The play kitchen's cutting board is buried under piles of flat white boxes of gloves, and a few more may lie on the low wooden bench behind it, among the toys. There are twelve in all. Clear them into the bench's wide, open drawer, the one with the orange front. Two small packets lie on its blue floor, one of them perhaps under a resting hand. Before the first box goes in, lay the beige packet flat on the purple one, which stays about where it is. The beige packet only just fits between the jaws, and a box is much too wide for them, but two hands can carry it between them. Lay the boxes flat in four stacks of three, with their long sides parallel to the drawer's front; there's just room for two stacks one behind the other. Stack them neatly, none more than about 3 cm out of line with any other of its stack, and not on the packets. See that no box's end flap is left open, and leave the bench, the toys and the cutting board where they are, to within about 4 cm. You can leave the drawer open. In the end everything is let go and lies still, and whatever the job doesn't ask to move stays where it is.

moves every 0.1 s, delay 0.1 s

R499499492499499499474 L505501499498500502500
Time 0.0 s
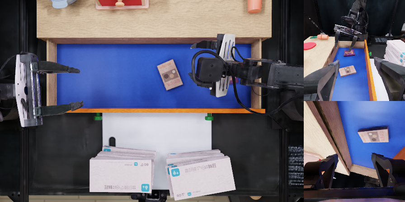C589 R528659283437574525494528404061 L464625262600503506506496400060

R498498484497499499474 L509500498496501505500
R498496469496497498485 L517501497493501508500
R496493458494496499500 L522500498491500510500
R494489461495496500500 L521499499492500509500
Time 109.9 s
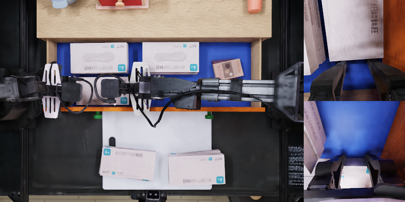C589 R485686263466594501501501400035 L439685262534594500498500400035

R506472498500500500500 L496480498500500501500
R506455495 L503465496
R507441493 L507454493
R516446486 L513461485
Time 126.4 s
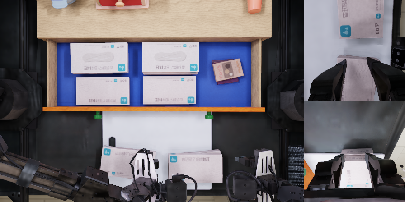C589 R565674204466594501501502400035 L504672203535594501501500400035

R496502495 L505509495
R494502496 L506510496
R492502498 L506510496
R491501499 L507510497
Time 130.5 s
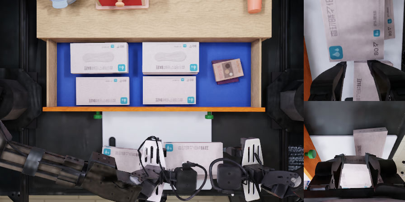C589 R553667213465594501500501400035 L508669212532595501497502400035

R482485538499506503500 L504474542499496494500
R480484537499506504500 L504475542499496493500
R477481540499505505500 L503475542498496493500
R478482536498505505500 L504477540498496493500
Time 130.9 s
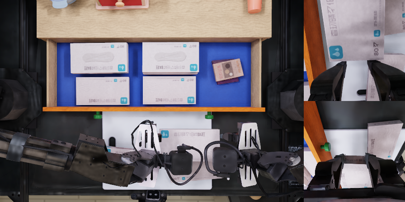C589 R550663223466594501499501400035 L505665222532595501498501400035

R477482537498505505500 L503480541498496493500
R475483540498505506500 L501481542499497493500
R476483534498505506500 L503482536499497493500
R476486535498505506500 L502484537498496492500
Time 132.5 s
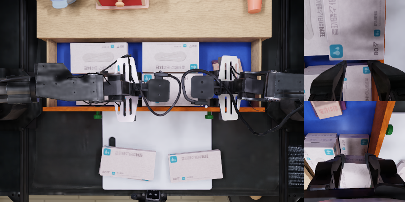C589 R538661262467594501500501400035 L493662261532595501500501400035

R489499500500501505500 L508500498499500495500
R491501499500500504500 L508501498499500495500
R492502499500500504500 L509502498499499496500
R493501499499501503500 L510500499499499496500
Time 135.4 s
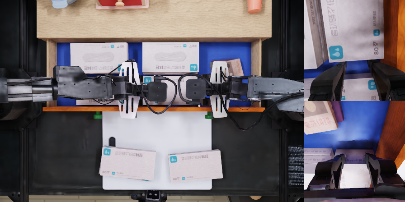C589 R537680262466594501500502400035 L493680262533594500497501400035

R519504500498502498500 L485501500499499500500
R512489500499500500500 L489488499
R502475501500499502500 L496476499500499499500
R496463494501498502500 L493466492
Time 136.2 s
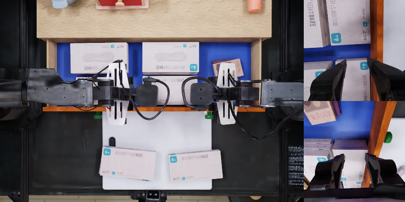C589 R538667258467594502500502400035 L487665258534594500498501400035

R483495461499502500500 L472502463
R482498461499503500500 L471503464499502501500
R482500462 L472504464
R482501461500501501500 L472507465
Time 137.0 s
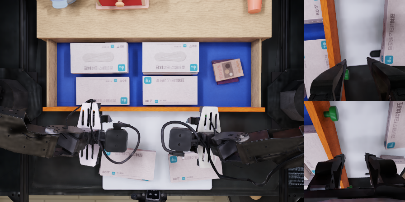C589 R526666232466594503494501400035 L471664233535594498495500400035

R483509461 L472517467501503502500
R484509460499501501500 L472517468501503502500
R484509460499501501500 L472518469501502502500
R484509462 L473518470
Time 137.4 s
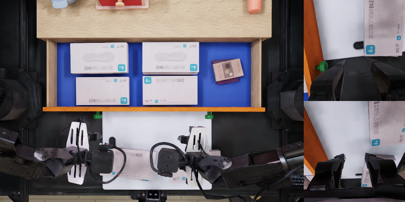C589 R520670219467594504492501400035 L463668221536593497493500400035

R490505473500501501500 L480515481501502502500
R491503477 L482515484502503502500
R491503479 L484515488
R492503478 L482515486502501502500
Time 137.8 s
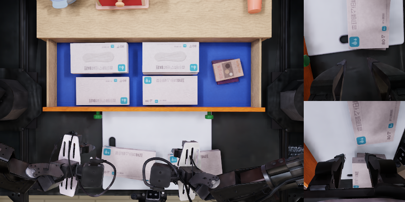C589 R516673210467594505491502400035 L457670213536593496491499400035

R494501480 L484514487
R495501483499501501500 L487513491
R497499487 L490512496502501502500
R496499493 L495511499
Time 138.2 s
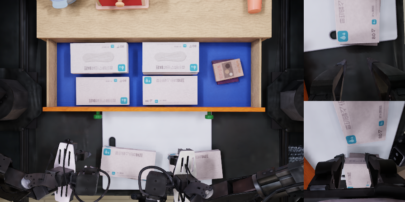C589 R514675205467594505490502401035 L454672208536593496491499400035

R494499495 L499511501
R492499497 L502511501
R491499498 L504510501
R491498499 L506508501
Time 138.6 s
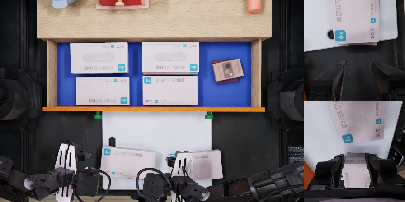C589 R512676204467594505490502401035 L454674208535594496490500401035

R494498500 L504507501
R495496500 L502506501
R497496500 L500505501
R498495499 L500504501
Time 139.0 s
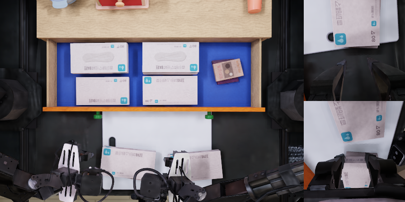C589 R511677203467594505490502401035 L455674208535594497490500401035

R498496500 L500504501
R498496500 L499504502
R498496500 L499503501
R498496500 L499502501
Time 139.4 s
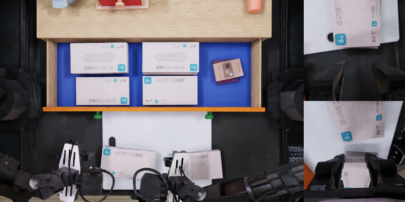C589 R511677204467594505490502401035 L455675208535594497490500401035

R499496499 L499502501
R499497499
R500497499
R500498500
R500498500
R500498500
R500498500
R500497500
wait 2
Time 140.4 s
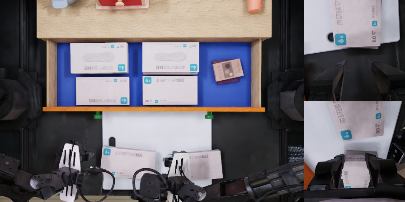C589 R510676203466594505490501401035 L455675208535594497490501401035

hold
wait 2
R494508500 L500510501501501501500
R488514499 L499519503
R486520500 L502521502
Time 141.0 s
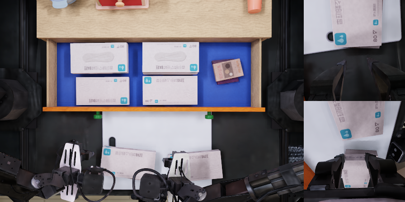C589 R510676203466594504490501401035 L455676208534594497490501401035

R488524501 L504519500
R492520501 L508510497
R494515500 L510501494499499499500
R490511505501500500500 L515497495498498498500
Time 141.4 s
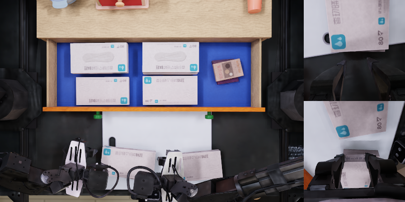C589 R506680203465594504489500401035 L456683208533594498489502401035

R487510510501501500500 L519495496497498496500
R486506511501501501500 L517494498498499496500
R488505511 L514492497498500496500
R489502510 L513490498498499497500
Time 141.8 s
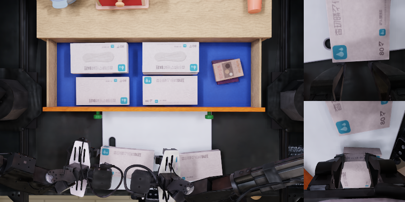C589 R504681204465593504489500401035 L459684208534594498490501401035

R490500510 L512488497498499497500
R490495510501502502500 L513483498498499496500
R489490509500503503500 L513479498498498496500
R488482511499503503500 L513471500497498495500
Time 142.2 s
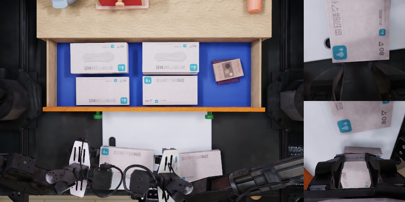C589 R503680204465594504490501401035 L459683208533594499490502401035

R487473514499504503500 L513465501497498495500
R483463526499504503500 L506462515497497496500
R479457538499503504500 L499461528498496497500
R476460546499503504500 L497463534498495497500
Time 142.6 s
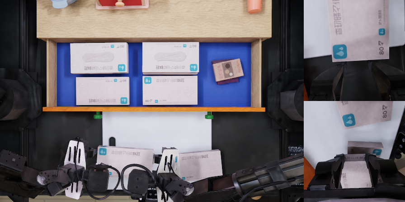C589 R503674207466594505489501401035 L458674211534594498491502400035

R475464548499502504500 L497469536499495497500
R478470542499502504500 L498475531499496497500
R478471543499502504500 L499476531499496497500
R477472544499502505500 L498477532499496496500
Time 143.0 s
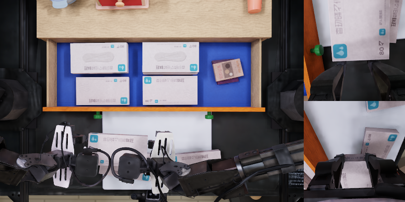C589 R499666218466594504491501400035 L454667221533594499494501400035

R478474542499502505500 L499479530499496496500
R477479543499502505500 L498483532499496496500
R475483546499501504500 L496486535498496497500
R477485542499501504500 L498488531498496497500
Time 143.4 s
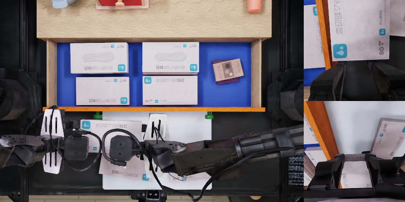C589 R495661229466594503492501400035 L450661231534594500496501400035

R477489542499501504500 L498491532498496496500
R476492543500501505500 L496492534498496496500
R477495538500501504500 L498493530499496496500
R477498538499500503500 L497494531499495497500
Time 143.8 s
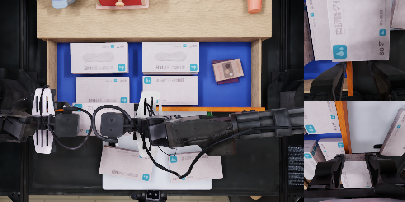C589 R491657242465594502495500400035 L446660243534594499499500400035

R477498535499499503500 L497494530498497497500
R479499533499499503500 L498494529498496496500
R481502527499499503500 L500496524499497496500
R482505521499499503500 L502498519500499496500
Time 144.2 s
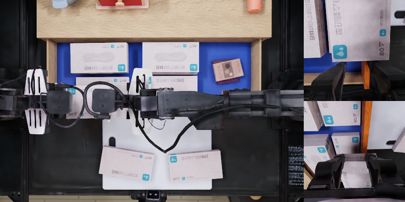C589 R487657255464593502497501400035 L442660254533594500502499400035

R484506515500499502500 L503499515499500496500
R485505511500499502500 L504499512499500496500
R486504507 L506497509499500496500
R489506504499499502500 L508498504500500496500
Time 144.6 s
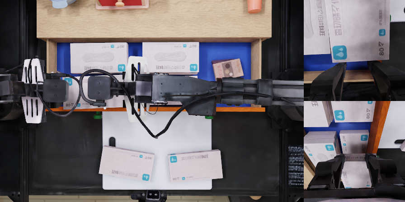C589 R484658262464593502498501400035 L439661261533594500502499400035

R492508501 L510499501500501496500
R493509499 L509500499500501497500
R494511499500499501500 L510501499500502497500
R495513499 L510502499500502497500
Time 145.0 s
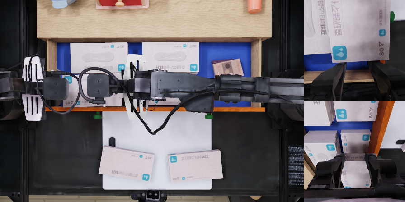C589 R483659263464593501500501400035 L438663262533594500501500400035

R495512499 L510500499500501497500
R495510499 L509498498499501497500
R495508499 L509496498500501497500
R495508499 L510496498500501497500
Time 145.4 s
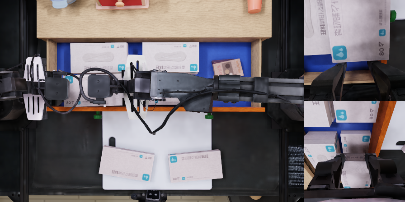C589 R483660263464593501500501400035 L438664262533594500500500400035

R495507499 L510496498499501497500
R495507499 L510496498499501497500
R495507499 L510496497499500496500
R495507499 L510495497500501496500
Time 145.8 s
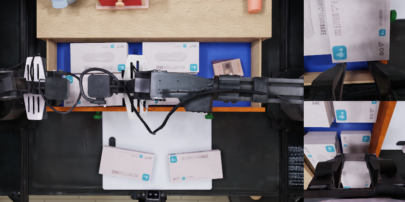C589 R483660263464593501500501400035 L438664262533595500500500400035

R495507499 L510495497500500496500
R495507499 L509495498500501497500
R495507499 L510495497499501497500
R495507499 L510495498499501496500
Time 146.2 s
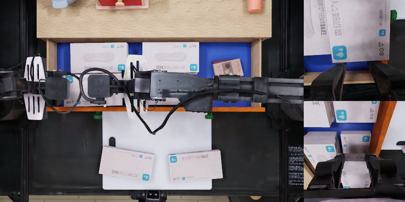C589 R483660263464593501500501400035 L438664262533595500500500400035

R495507499 L510495497499501496500
R497518499 L510505498499500497500
R498529500 L511514499499500497500
R499540501500501501500 L511525500499501497500
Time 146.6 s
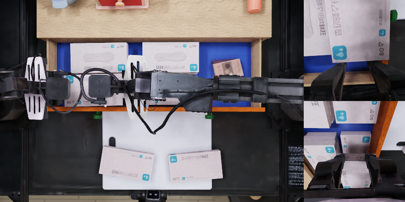C589 R483662263464593501500501400035 L439666262533594500500500400035

R499547501 L510532501500501497500
R498539501500502500500 L510525501500501497500
R498533501 L509519500500501497500
R497529500 L508518499500501497500
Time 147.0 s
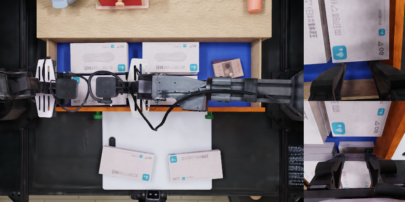C589 R484673263464593502500502400035 L439676263532595499499500400035

R497523500 L508512499500500497500
R498517500 L508506498500501497500
R503516500499501498500 L502504499499501499500
R509519501499501496500 L496505498499501501500
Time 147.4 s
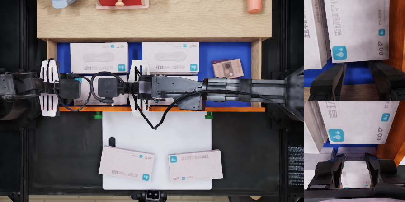C589 R484678263463593502499502400035 L439681263533595499498500400035

R513515501499501497500 L491503498
R518511501499501497500 L486500498
R511493500 L493486498500501500500
R504475500500498500500 L502473499501501499500
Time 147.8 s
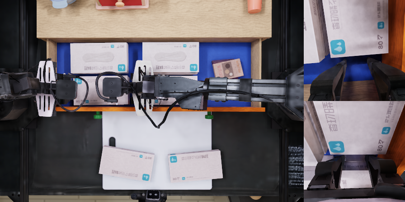C589 R487681263466594502499501400035 L436681263532595499497500400035

R504461491 L508459492
R505450482 L510450485501502498500
R509463471500501501500 L511463474501504499500
R512479460500501500500 L512478469500504499500
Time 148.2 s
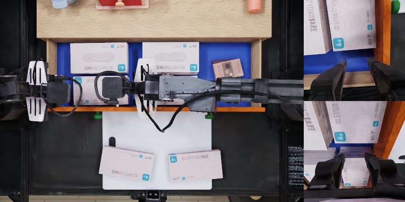C589 R490669262466594502499502400035 L437669260533595500497501400035

R515492454500501499500 L512489464500504499500
R513500468 L510494476
R513502470500502499500 L510496475500503499500
R515504468500504499500 L511497472
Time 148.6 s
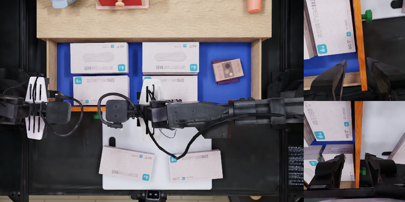C589 R493664249466594503497502400035 L439665250533594499494501400035

R517503459500504499500 L513498464499503499500
R512503467 L510497474500503499500
R513506469 L511500475500503499500
R514510469500502499500 L511503472500503499500
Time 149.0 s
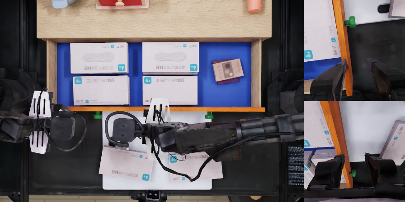C589 R497664238466594504492501400035 L441665241533594498493501400035

R517511462 L512505465500504499500
R514508467500500500500 L510502473500504499500
R513511468500500500500 L510505473499504499500
R514515469500502500500 L511508471499503499500
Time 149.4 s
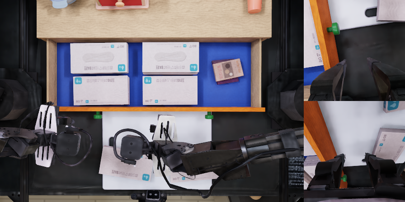C589 R501667227466594504489500401035 L444668233533594498490501401035

R516518463501502499500 L511511466499503499500
R513517470 L509507473500503498500
R514522471501500498500 L509508474500503498500
R515527470501502497500 L510509471499503498500
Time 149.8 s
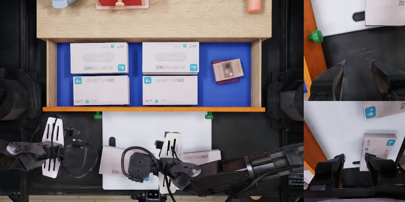C589 R504668217464593504486499401035 L446672224533594497488501401035

R517529466502501497500 L510511467499504499500
R516525471502500497500 L508508473499504499500
R514523476502500497500 L508507476499503499500
R512523480502501497500 L508506478
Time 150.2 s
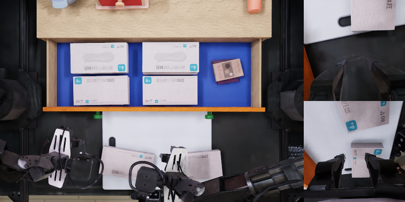C589 R508673207464593505484499401035 L448677216533594496485501401035

R510521481 L507505479499502499500
R510519481 L506504480499502498500
R507516484 L506502483
R505514488 L505501486
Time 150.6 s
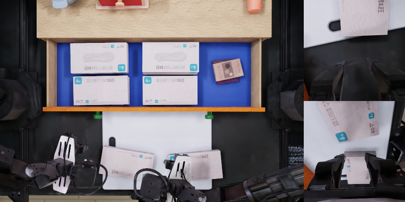C589 R511677201466594506482500402035 L450680211533594496484501401035

R500512493 L507499489
R496511496 L508499491
R495511498 L510499492
R494511499 L511499492
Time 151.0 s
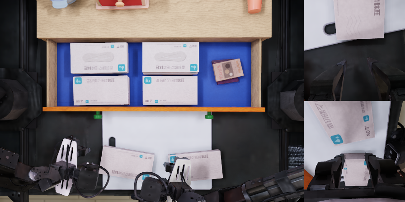C589 R510678199466594506483500402035 L451681209533594496483501401035

R493511500 L512498493
R495510500 L509498495
R497509502 L506497496
R499509501 L505496495
